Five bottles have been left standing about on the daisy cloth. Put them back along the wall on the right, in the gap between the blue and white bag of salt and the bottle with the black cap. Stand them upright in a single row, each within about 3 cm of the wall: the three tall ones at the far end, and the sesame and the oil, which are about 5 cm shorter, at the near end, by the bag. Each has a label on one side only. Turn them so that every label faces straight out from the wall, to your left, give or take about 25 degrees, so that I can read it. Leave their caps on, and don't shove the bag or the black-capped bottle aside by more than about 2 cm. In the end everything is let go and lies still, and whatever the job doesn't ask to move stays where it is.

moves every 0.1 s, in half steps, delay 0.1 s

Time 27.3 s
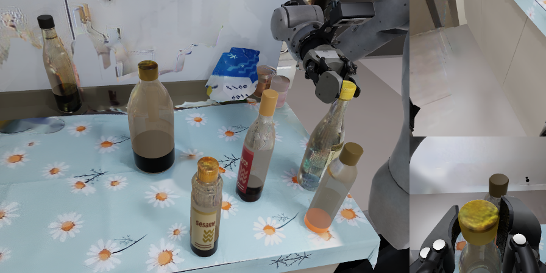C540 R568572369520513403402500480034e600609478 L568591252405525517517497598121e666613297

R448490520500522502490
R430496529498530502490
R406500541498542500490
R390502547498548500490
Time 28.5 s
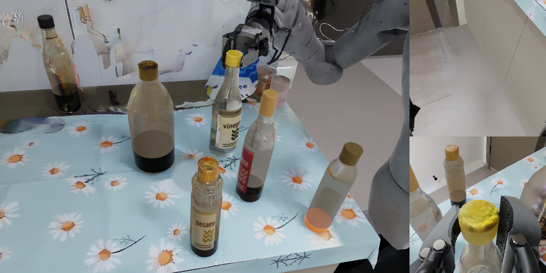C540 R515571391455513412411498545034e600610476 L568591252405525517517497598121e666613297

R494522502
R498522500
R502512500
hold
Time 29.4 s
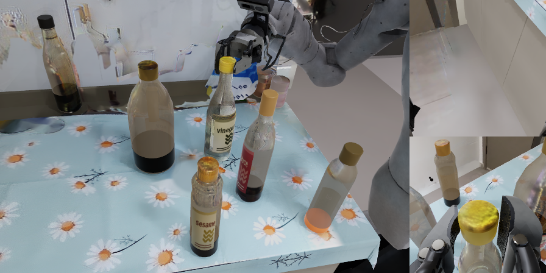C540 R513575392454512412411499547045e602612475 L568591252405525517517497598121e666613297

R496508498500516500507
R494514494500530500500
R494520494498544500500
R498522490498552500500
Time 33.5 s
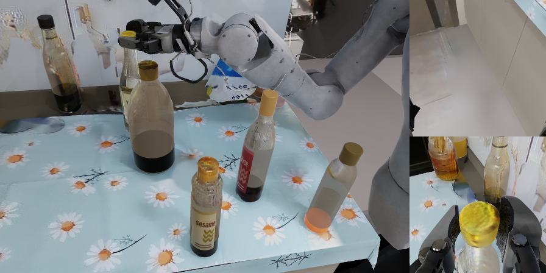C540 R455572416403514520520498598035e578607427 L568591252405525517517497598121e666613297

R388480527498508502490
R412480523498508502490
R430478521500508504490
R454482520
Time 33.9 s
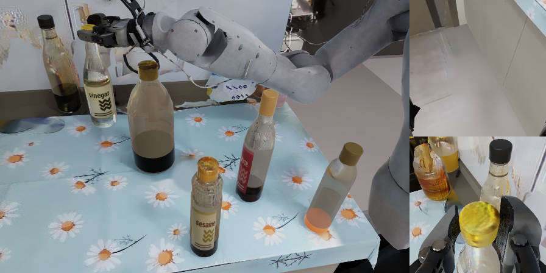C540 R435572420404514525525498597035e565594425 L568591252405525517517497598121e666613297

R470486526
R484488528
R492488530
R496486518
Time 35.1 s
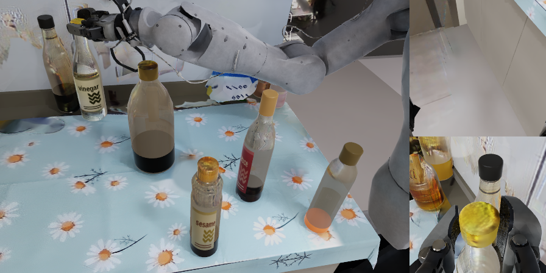C540 R429571426404513526526499596035e562590426 L568591252405525517517497598121e666613297

hold
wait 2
R498500508
R494502516
R488506538
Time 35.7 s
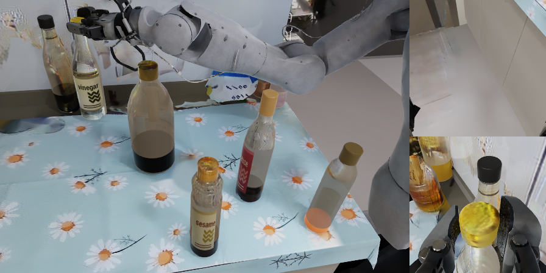C540 R429571427404512526526498596035e562589427 L568591252405525517517497598121e666613297

R483512554
R485516558
R488516550
R494518526
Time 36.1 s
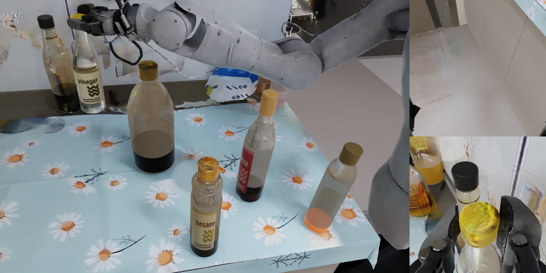C540 R426572436404512526526498596035e561589430 L568591252405525517517497598121e666613297

R500520510
R500518498
R500514496
R500508498
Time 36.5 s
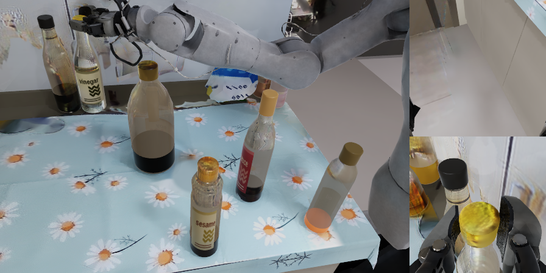C540 R426574439404512527527498596035e561590432 L568591252405525517517497598121e666613297

R500506498
R500506498
R500506498
R500504498
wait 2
R502502498500500498517
R504502498500500498517
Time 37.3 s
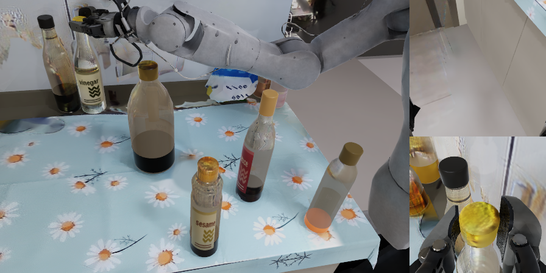C540 R426575438404512526526499596035e561590432 L568591252405525517517497598121e666613297

R516494496500500500515
R526490492
R546480482
R562474475
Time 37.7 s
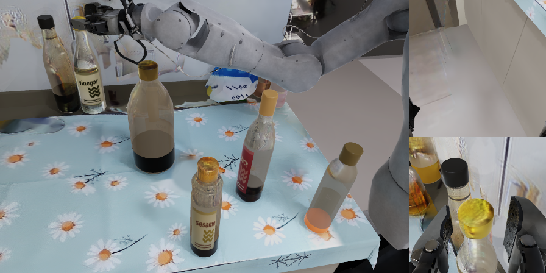C540 R430572438404512527527499596050e563593431 L568591252405525517517497598121e666613297

R575478445500492500500
R581488421500488500500
R587496399500482500500
R591498391500476498500
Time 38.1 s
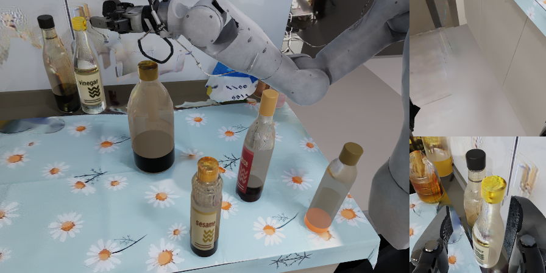C540 R444567426403512522522499598050e570601430 L568591252405525517517497598121e666613297

R595498389502466498500
R597494393500460500500
R601494401500454500500e544538530
R607490405500446498500e538532538
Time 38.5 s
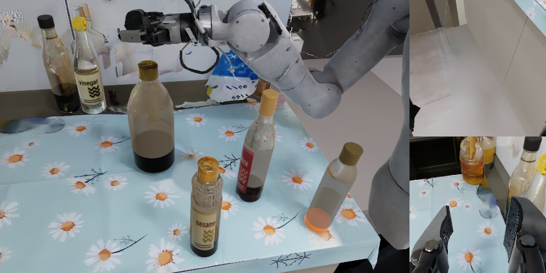C540 R463565404401512496496499600050e580610430 L568591252405525517517497598121e666613297

R601488425504446500500
R595486437502450500500
R566494461502466498500
R540496478502480500500
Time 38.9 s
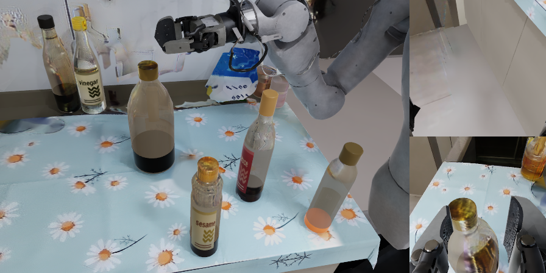C540 R483562388409512460460499592050e585614436 L568591252405525517517497598121e666613297

R516504494502492498500
R504506500
R500506502
R500504502
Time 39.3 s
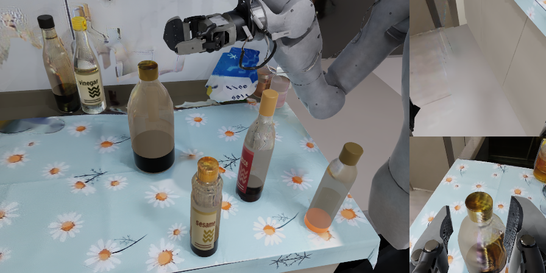C540 R487561386412512455454499589050e586615437 L568591252405525517517497598121e666613297

R500504502
R500504502
hold
hold
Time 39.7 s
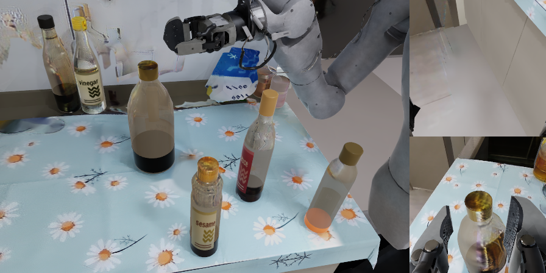C540 R486561386412513455454499589050e586615437 L568591252405525517517497598121e666613297

hold
R504502496500506498511
R506502494502512496511
R516504478504522490507
R520504472506534484500
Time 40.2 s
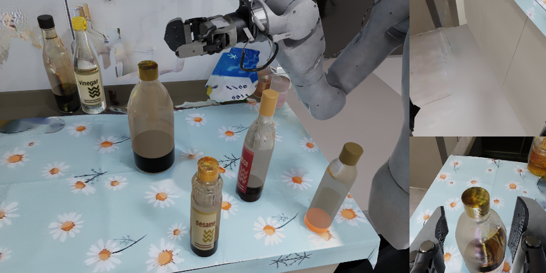C540 R487563387409517463462499593060e585614435 L568591252405525517517497598121e666613297

R514500460506522480500
R502498462506508478500
R476502480506484480500
R460506486506462480500
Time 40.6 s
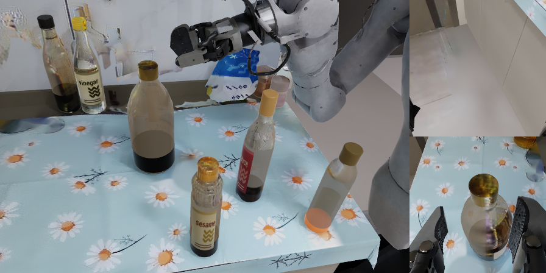C540 R488565381409532474472498596060e580609427 L568591252405525517517497598121e666613297

R450522508504456486500
R452530508502450494500
R458536506502450496500
R462532506502450498500
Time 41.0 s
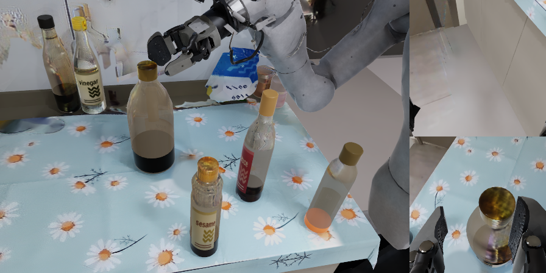C540 R481569378427540445439499579060e573604432 L568591252405525517517497598121e666613297

R472520502500456498500e465468564
R478512504500464498500e465462562
R484508506504478500500
R488504504502488500500
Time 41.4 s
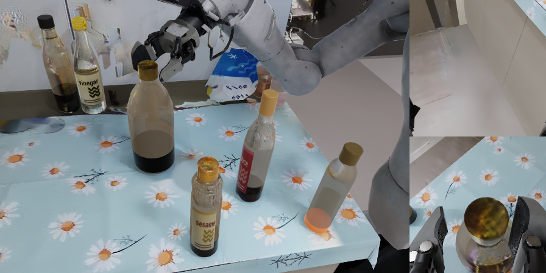C540 R476573378448541425418499557061e567599442 L568591252405525517517497598121e666613297

R498500498500494500500
Re496494518
Re498496516
hold
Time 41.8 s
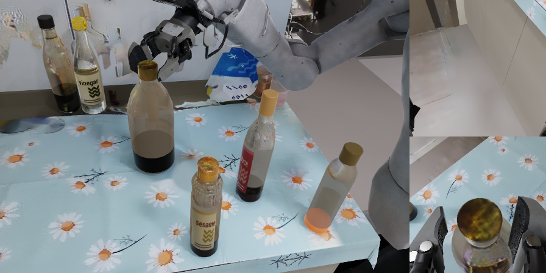C540 R476573378451541423416500554061e566597444 L568591252405525517517497598121e666613297

hold
hold
hold
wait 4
R500500500500500500460
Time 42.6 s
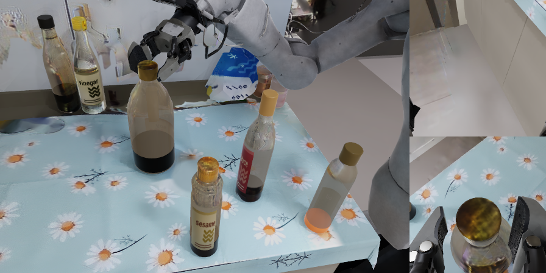C540 R476573378451541423416499554061e566597445 L568591252405525517517497598121e666613297

R500500500500500500460
R500500500500500500460
R500500500500500500461
R500500500500500500461
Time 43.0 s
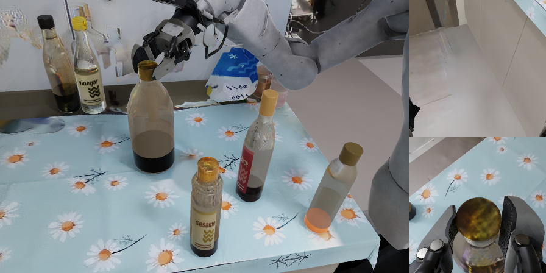C540 R476573378451541423416499554040e566597445 L568591252405525517517497598121e666613297

R500500500500500500461
R500484500
R500468500
R494466496500512502490
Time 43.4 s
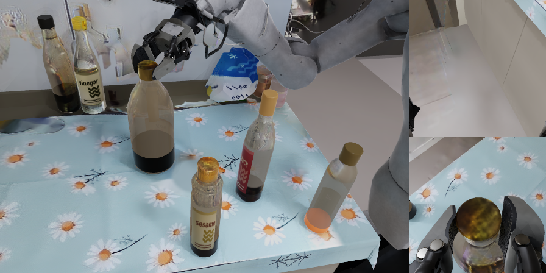C540 R476573378451543424416500554040e565596445 L568591252405525517517497598121e666613297

R490464492498524504490e496492512
R486474484498538506490e502504506
R480484486500552506490
R472488482500558506490
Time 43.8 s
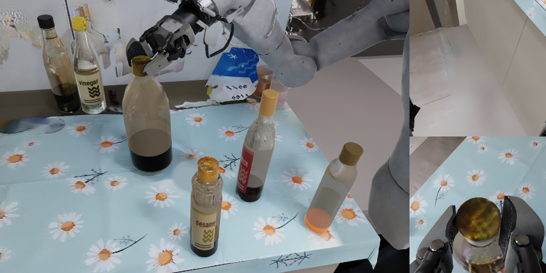C540 R472571379434544439432500573039e565595444 L568591252405525517517497598121e666613297

R470484472498556504490
R458476472498556504490
R444470477498558506490
R440470477500556504490
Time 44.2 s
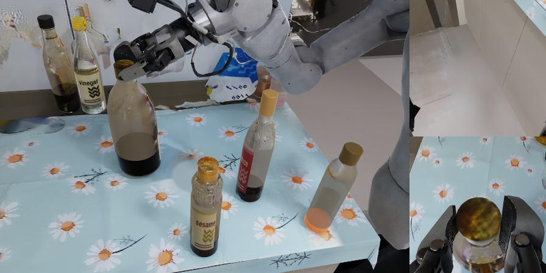C540 R463572377414544474471499596039e563593433 L568591252405525517517497598121e666613297

R438468473500552504490e471416414
R446466475500540504490
R454468480502532506490
R468484488500520506490
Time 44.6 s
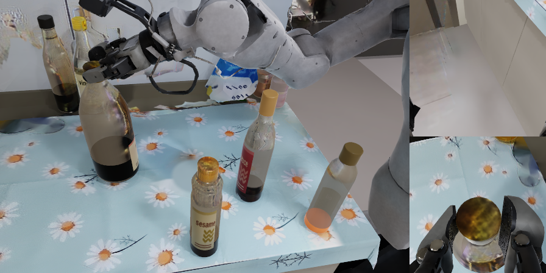C540 R451571375411545506506499600039e559580418 L568591252405525517517497598121e666613297

R484498488500510504490
R494504494
R498502494
Re508508490
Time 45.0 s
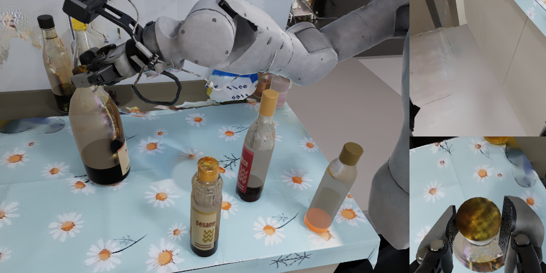C540 R448573373411544513513499599039e559575412 L568591252405525517517497598121e666613297

R500496498e506506490
R500498496
R500496496
R502496496
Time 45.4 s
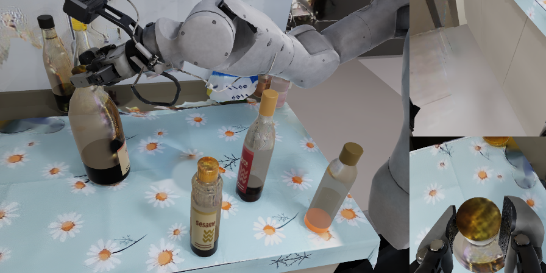C540 R447573374411543513513499599039e560576411 L568591252405525517517497598121e666613297

R502496496
R500496498
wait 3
R502498498500500500523
R502496500500500500523
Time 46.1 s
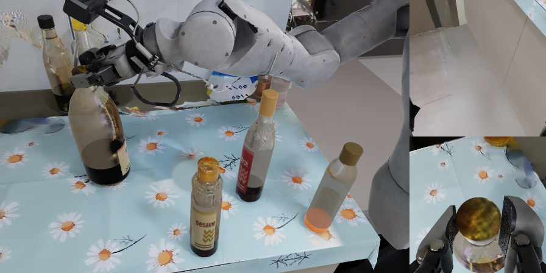C540 R448573373411543512513499599040e560576411 L568591252405525517517497598121e666613297

R500498498500492502520
R500510500500486502505
R498516504500470508500
R498516504500454512500
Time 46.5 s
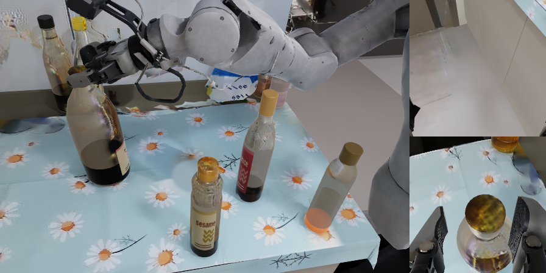C540 R448570371408539503503499600060e561579414 L568591252405525517517497598121e666613297

R500518512498448512500
R500518512498446512500
R500518512496444514500
R500518512494444512500
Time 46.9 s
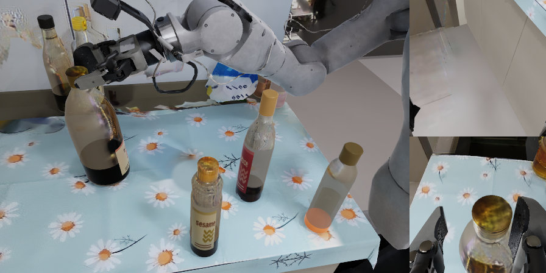C540 R448570369411528465463499593061e562590427 L568591252405525517517497598121e666613297

R498518514492446510500
R496518514492446510500
R494518514492452508500
R492514514492458504500
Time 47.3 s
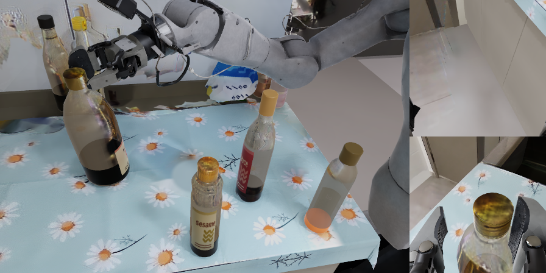C540 R450571368432517429428498569061e561591438 L568591252405525517517497598121e666613297

R492510510496472502500
R492508510498486500500
R498506504498494498500
R498508504
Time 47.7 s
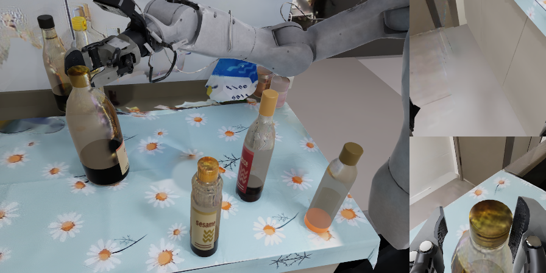C540 R449572369446512417416498554061e558585440 L568591252405525517517497598121e666613297

R498508504
R498508504
R498508504
R500506504
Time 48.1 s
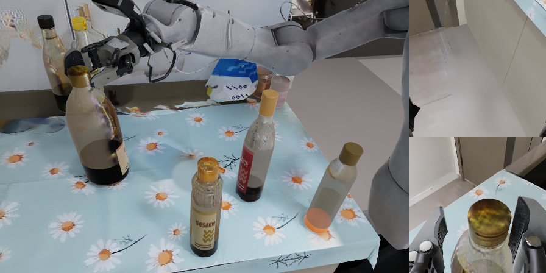C540 R449572369446512417416499554061e558584440 L568591252405525517517497598121e666613297

R500504502
hold
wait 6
R492502502
R484502502
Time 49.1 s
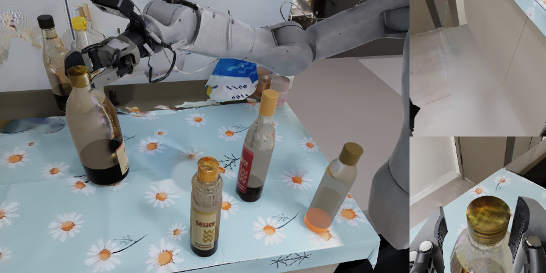C540 R449573369446513417416499554061e557584440 L568591252405525517517497598121e666613297

R488498500
R496492496
R500494496
R500496496
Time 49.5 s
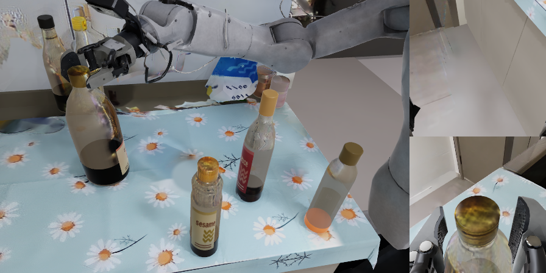C540 R447573370446513417416500555061e556582440 L568591252405525517517497598121e666613297

R502496498
R502496498
hold
hold
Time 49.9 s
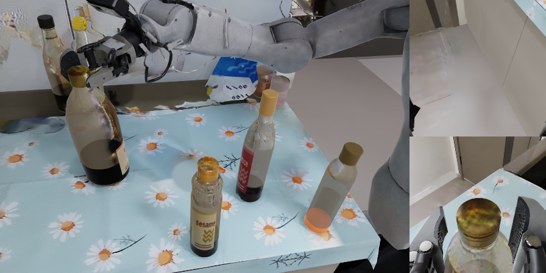C540 R447573370446512417416499554061e556582440 L568591252405525517517497598121e666613297

hold
R500500500502500500460
R500500500502500500460
R500500500500500500460
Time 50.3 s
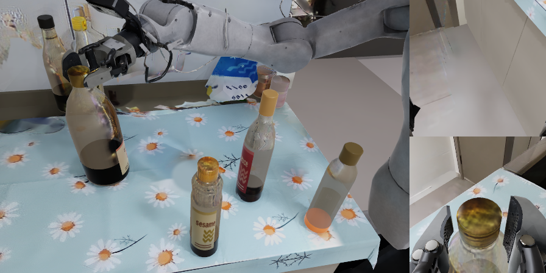C540 R447573370446513417416499554044e556582440 L568591252405525517517497598121e666613297

R500500500500500500461
R500500500500500502461
R500500500500500500461
R500484500
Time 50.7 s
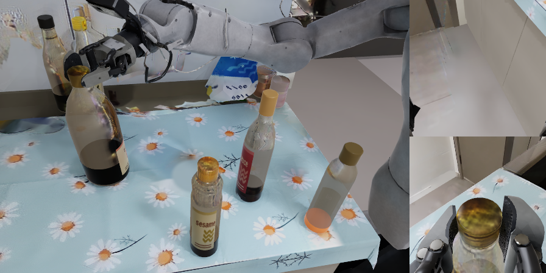C540 R447573369446513417416499554039e556582440 L568591252405525517517497598121e666613297

R500468500
R496462506498512502490
R492458512496524504490
R494458522496540506490
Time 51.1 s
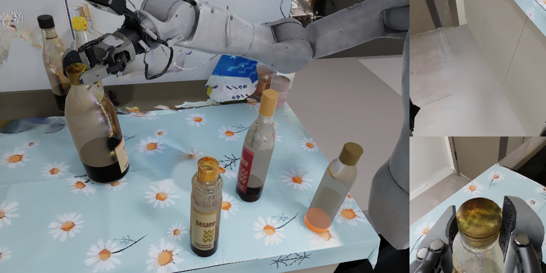C540 R446572371441516421420500560039e557583439 L568591252405525517517497598121e666613297

R494466530498552506490
R500468536498556506490
R504470540496558506490
R508472552498558506490
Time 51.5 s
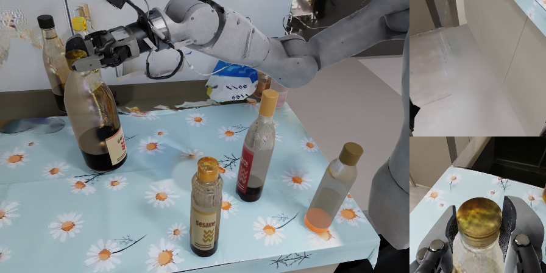C540 R443569380414516451450499587039e562593438 L568591252405525517517497598121e666613297

R511474560498558506490
R511474574498560506490
R515474580498560504490
R519476584500558504490
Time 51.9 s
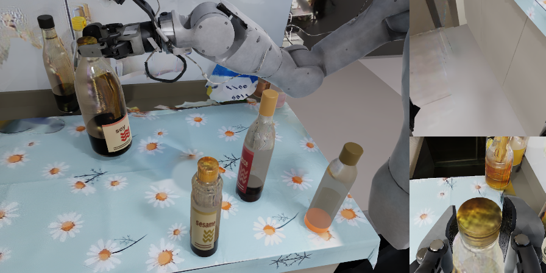C540 R444569396402517494494498600039e565597434 L568591252405525517517497598121e666613297

R519476586500558506490
R519476582500550506490
R519480574502544506490
R515478564502536506490
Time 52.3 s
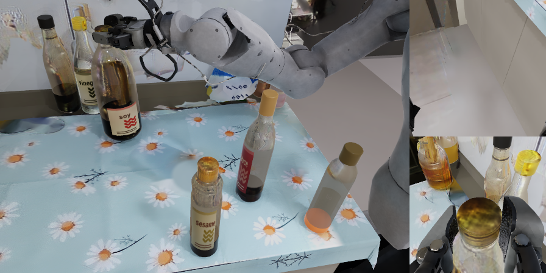C540 R448570415407517533533498594039e565595431 L568591252405525517517497598121e666613297

R513478554502530506490e502494464
R506478544500518506490e508502464
R500490534498508504490
R498494526
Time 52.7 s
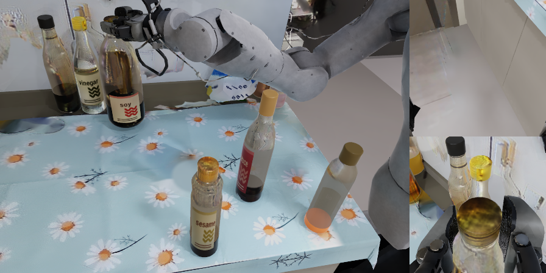C540 R450569425414516549549498587039e565595427 L568591252405525517517497598121e666613297

R496484524
R498480514e508504482
R500478508e508502478
R502480500
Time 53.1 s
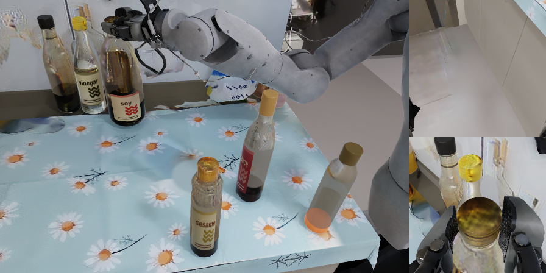C540 R449570429415517550550498586039e566596426 L568591252405525517517497598121e666613297

R502480498
R502478502
R502478502
R502482502
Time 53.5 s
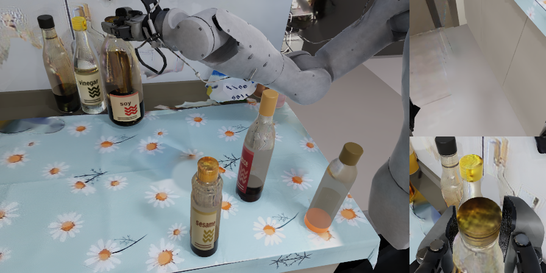C540 R449570428415516550550498587039e567596425 L568591252405525517517497598121e666613297

R500488500
R500492500
R500494500
hold
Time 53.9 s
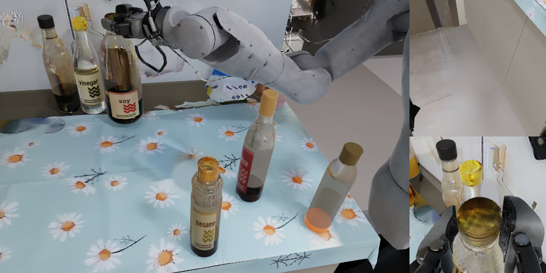C540 R449568429415515550550499586039e566596425 L568591252405525517517497598121e666613297

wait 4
R500500504
R498502510
R496506522
R496510532e510510492
R494514542e510512494
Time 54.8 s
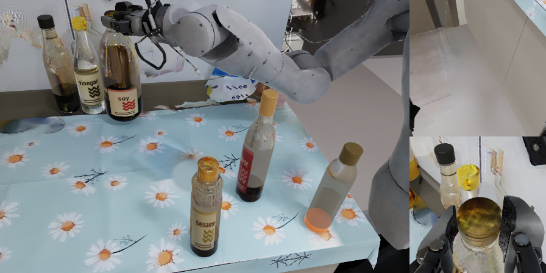C540 R449567431414514550550499587039e566596426 L568591252405525517517497598121e666613297

R494520546
R494522536
R496520534
R498520518
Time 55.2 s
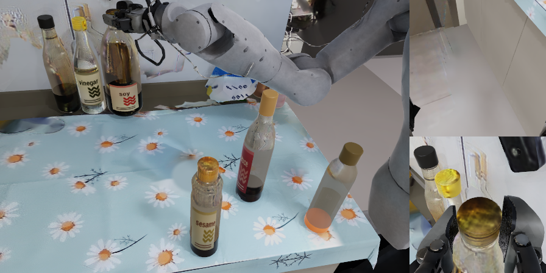C540 R447569439414514550550499586039e568598426 L568591252405525517517497598121e666613297

R500522506e510508488
R500516500e508504486
R500512498
R500508498
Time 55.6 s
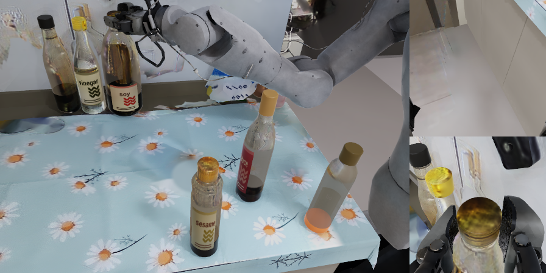C540 R447571440415514550550499586039e569599425 L568591252405525517517497598121e666613297

R500508500
R500508500
R500508500
R500506500
hold
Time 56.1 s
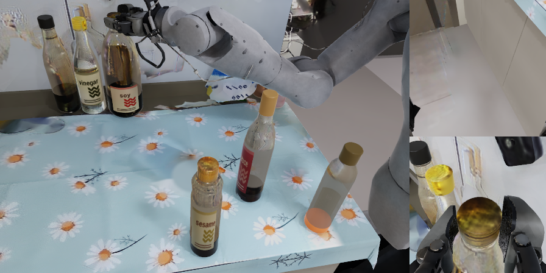C540 R447572440415514550550499586039e569599425 L568591252405525517517497598121e666613297

hold
R500502500500500498517
R502502498500500498517
R514494490500500500514
R524496482
